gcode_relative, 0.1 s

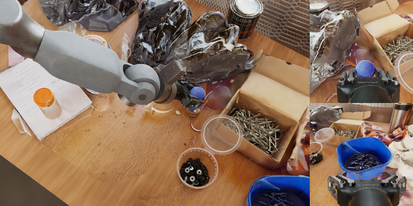R 292 -353 138, 77 19 -60, 24 -97 0, 102. L 604 67 99, 59 -34 -73, -50 -87 0, 51. Camera 122 -78 953, 39 26 -88, 55 -84 0

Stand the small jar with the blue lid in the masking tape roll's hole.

T2 G91 G1 X0.4 Y-1.7 Z1.1 A-0.1 B-0.1 C-0.2 S10.5
